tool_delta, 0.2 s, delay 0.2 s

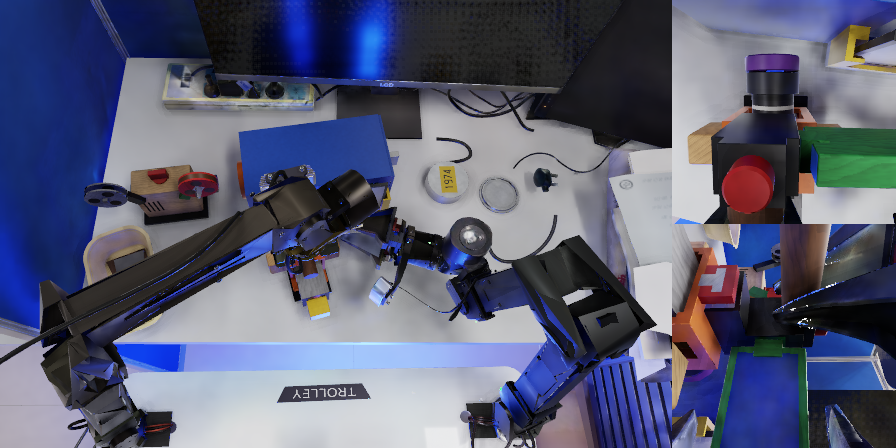R 40 728 277, -97 2 25, -1 -100 1, 65. L -33 711 249, -7 96 26, 96 0 27, 22. Camera 856, 2 93 37, 100 -3 0

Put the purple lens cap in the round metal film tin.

R501501490500501500501 L500500500500500500478
